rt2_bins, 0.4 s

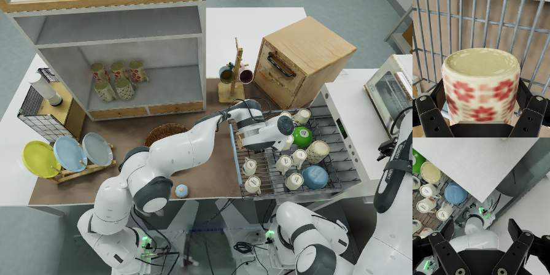R 137 -585 431, -1 0 -100, -73 -68 1, 88. L 407 -217 156, 36 14 -92, -91 -16 -38, 81. Camera -89 18 1090, 49 -2 -87, -5 -100 0

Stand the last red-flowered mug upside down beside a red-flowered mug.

0 128 128 128 128 128 128 0 128 128 135 128 128 129 140
